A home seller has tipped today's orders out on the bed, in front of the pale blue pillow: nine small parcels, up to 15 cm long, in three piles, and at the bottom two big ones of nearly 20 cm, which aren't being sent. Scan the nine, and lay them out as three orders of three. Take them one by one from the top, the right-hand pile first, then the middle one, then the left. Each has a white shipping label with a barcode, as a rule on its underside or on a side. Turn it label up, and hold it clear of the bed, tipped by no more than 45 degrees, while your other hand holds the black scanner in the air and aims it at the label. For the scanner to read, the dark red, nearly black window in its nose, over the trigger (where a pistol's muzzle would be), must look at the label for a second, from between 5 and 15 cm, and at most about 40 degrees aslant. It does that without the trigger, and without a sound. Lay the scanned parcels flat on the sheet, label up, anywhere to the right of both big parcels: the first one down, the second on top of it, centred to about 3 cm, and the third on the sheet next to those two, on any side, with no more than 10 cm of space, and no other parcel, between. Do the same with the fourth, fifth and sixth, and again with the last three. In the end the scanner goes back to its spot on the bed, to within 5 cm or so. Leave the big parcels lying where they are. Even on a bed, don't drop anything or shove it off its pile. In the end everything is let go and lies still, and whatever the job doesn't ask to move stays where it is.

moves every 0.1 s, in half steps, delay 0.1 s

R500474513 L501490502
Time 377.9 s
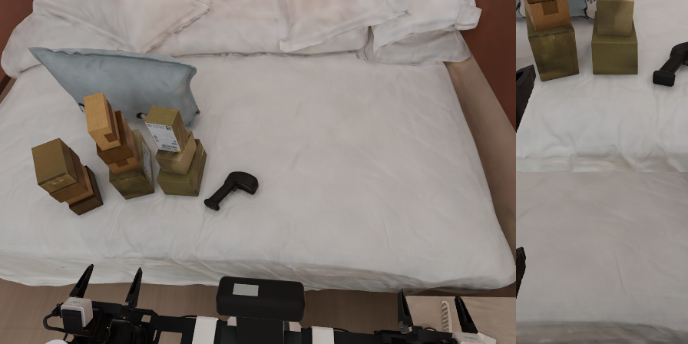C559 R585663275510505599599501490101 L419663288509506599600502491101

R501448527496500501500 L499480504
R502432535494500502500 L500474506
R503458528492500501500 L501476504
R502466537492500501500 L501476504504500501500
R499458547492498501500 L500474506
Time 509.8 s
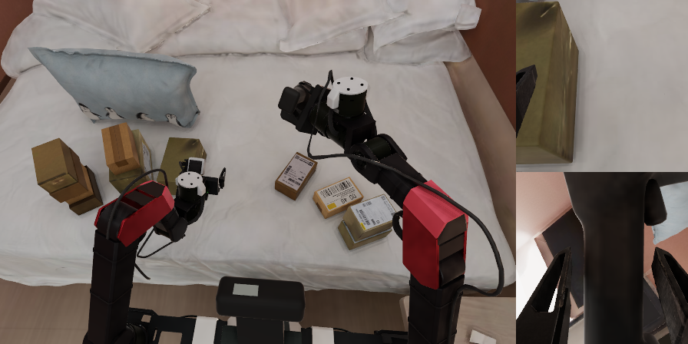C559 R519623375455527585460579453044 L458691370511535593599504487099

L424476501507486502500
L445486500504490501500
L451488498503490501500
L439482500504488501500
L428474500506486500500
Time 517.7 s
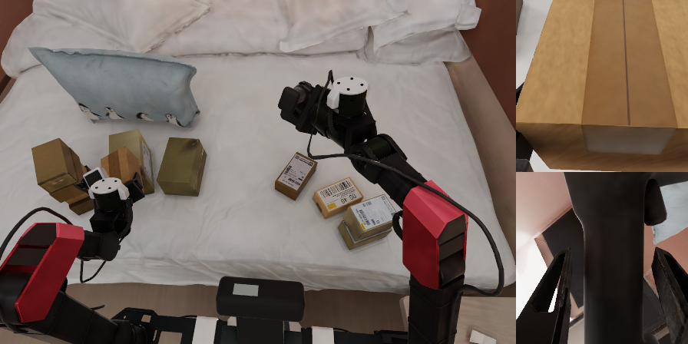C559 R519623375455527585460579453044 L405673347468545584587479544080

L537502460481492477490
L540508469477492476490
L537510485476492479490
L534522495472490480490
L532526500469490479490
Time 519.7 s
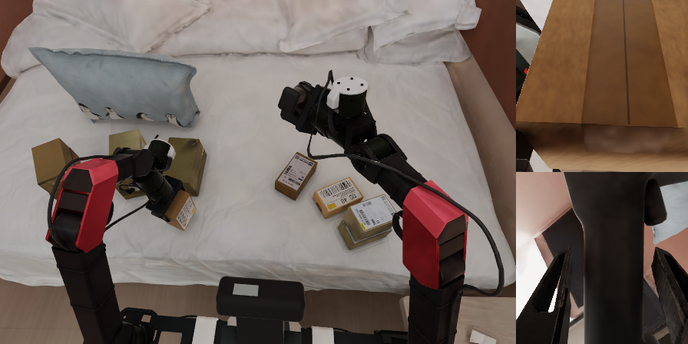C559 R519623375455527585460579453044 L438696338514599501540493591080

L511536496482492489490
L502538495487496494490
L499540496493498498490
L497526497496500499521
L499512490496500499521
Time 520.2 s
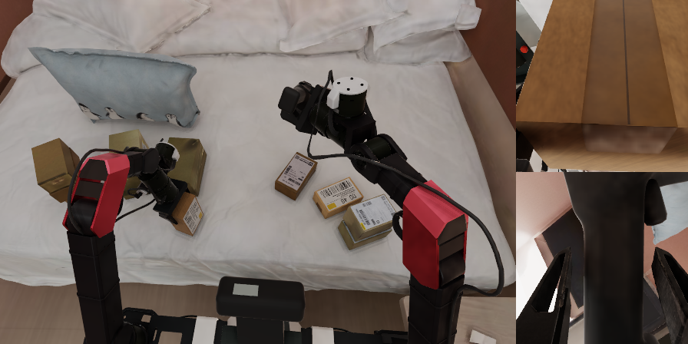C559 R519623375455527585460579453044 L441704338521598493536499593081

L497504492496500499518
L497502492
L497504492
L497504492
L498502494
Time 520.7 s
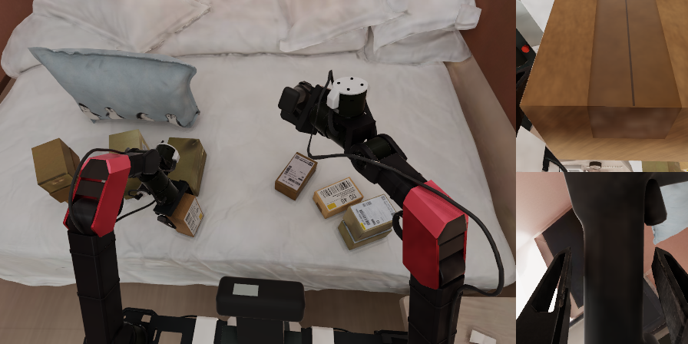C559 R519623375455527585460579453044 L441704338521597492536500593100

L504482494503500516500
L509460495510500530500
L521444495516504533500
L527440497517504532500
L523450494514506533500
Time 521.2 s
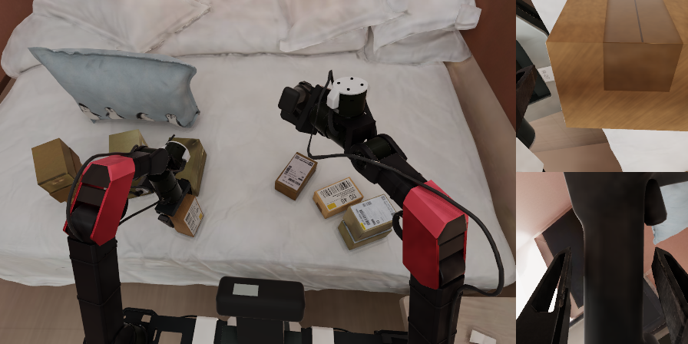C559 R519623375455527585460579453044 L441698337501600498534502594100

L525456493512510534500
L527466493512512534500
L530472494509516533500
L529484492506516530500
L525492493504514524500
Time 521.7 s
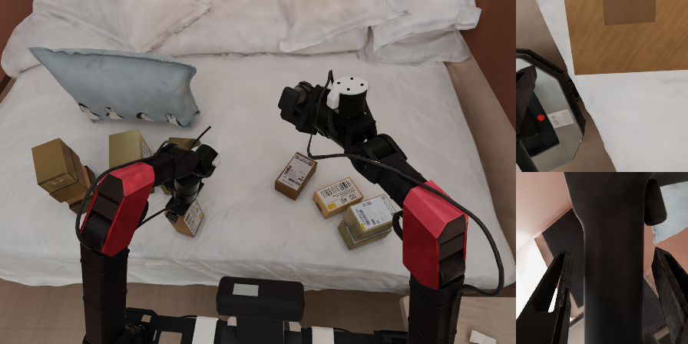C559 R519623375455527585460579453044 L445689335471595509542504591100

L519494493503512520500
L511496496502508512500
L511496496502506512500
L511494496503508516500
L518494496503510516500
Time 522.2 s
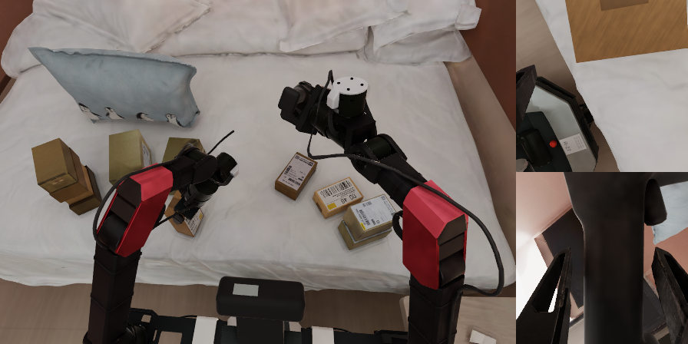C559 R519623375455527585460579453044 L448687334458590514548509587100

L519494493503510516500
L511496496501506510500
L508500497
hold
hold
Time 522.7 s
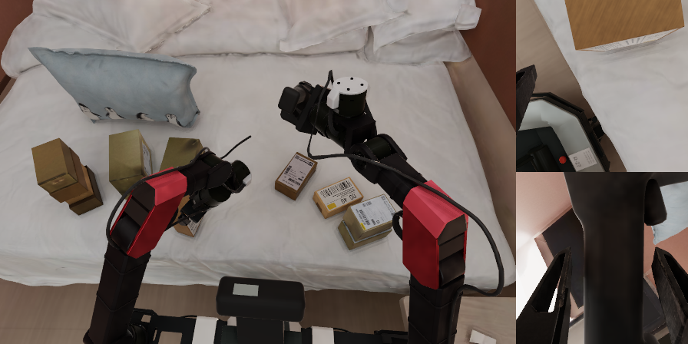C559 R519623375455527585460579453044 L451686333452586518552512584100

hold
L501500502477542508500
L500500500455582518500
L500500500448592520500
L500500500448594520500
L500500500448594520500
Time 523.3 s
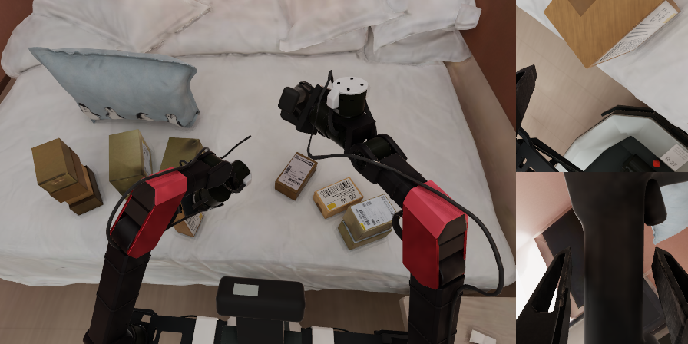C559 R519623375455527585460579453044 L451686333451586518584541535100

L500500500448594520500
L500500500448594520500
L500500500448594520500
L500500500448594520500
L500502500448594520500
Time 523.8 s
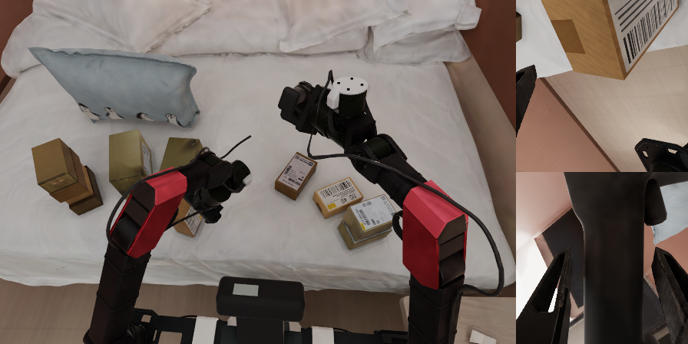C559 R519623375455527585460579453044 L451686333451586518562548438100

L500502500448594520500
L500500500448594520500
L500500500448594520500
L500500500448592520500
L500500500470552512500
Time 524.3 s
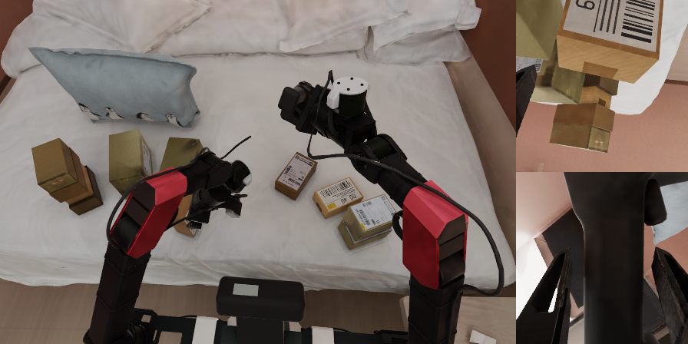C559 R519623375455527585460579453044 L451686333451586518487513402100

L502500499492512503500
hold
hold
hold
hold
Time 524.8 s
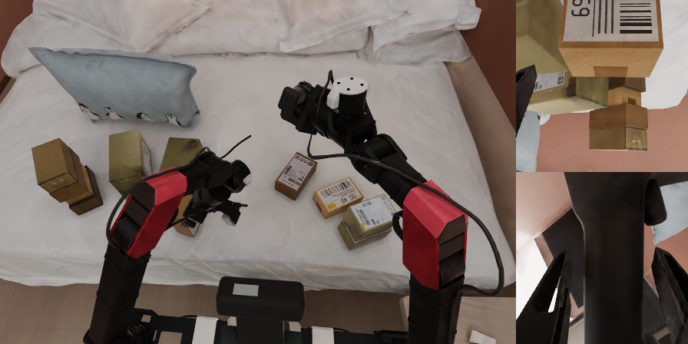C559 R519623375455527585460579453044 L451686333451585518465500406100

L481520513500498500500
L464542525500494500500
L464540523498492501500
L467544514
L468550511
L465556508
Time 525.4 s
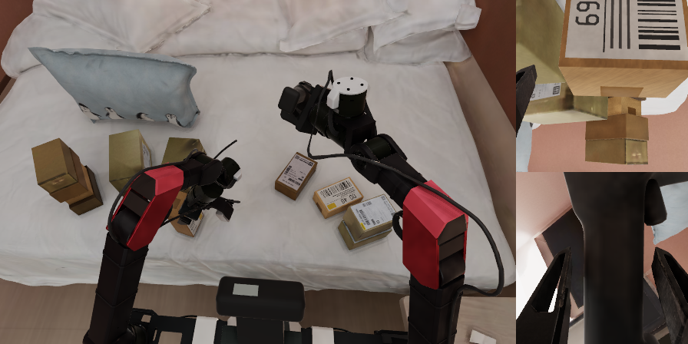C559 R519623375455527585460579453044 L445693338451586516468500405100

L463554509
L470544506
L477534502
L487518500501500502460
L494508500501500502460
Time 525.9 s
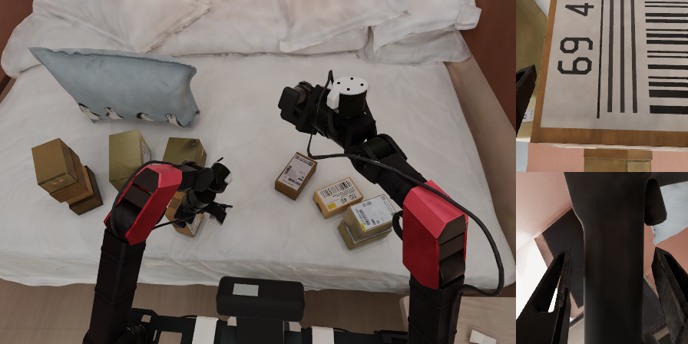C559 R519623375455527585460579453044 L439704340451586516468500405093

L498502501500500500460
L500502500500500500460
L500502500500500500460
L500502500500500500460
L505478502501498496490
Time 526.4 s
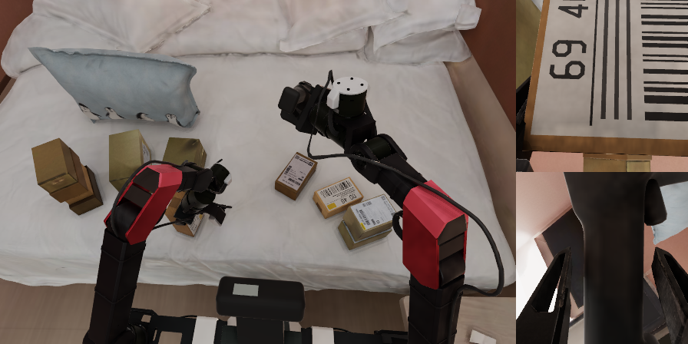C559 R519623375455527585460579453044 L439705340451586516468500405080

L510456505502498493490
L528456514507490483490
L545466525515482469490
L552476527516482467490
L551478525514482468490
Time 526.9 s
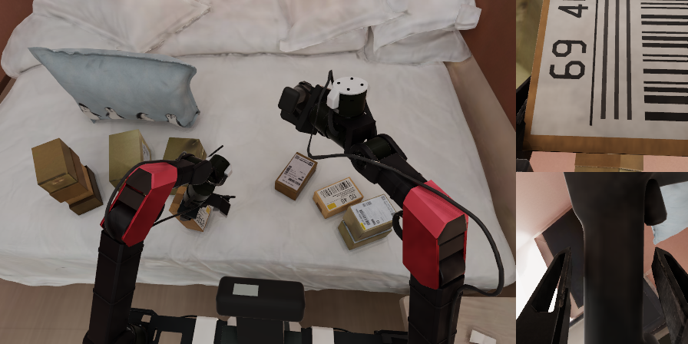C559 R519623375455527585460579453044 L445700341462591515476506403080

L554476528516482467490
L554476528515482465490
L552476528515482465490
L552476528516482467490
L552476528516482467490
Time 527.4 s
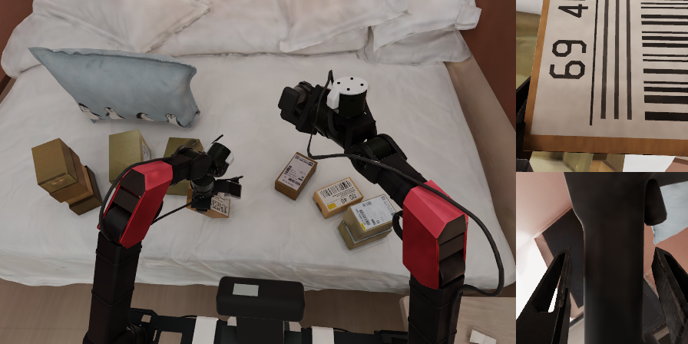C559 R519623375455527585460579453044 L457697347486597520497520402080

L554476528515482465490
L554474528515482465490
L555476523514482466490
L554476522514482466490
L554478522514482468490
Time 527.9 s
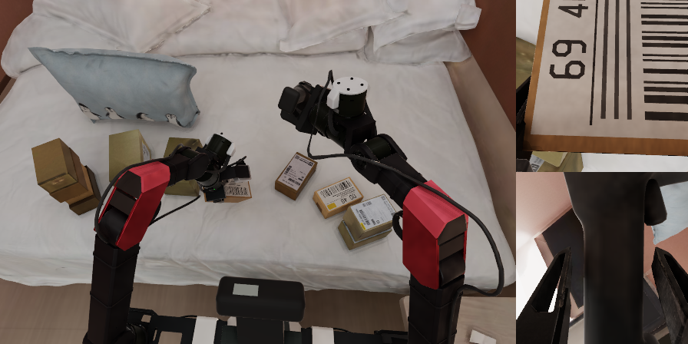C559 R519623375455527585460579453044 L469693354509595531521528407080

L554478522514482468490
L556476521515484465490
L554476522515484465490
L554476522514484466490
L554476522514484466490
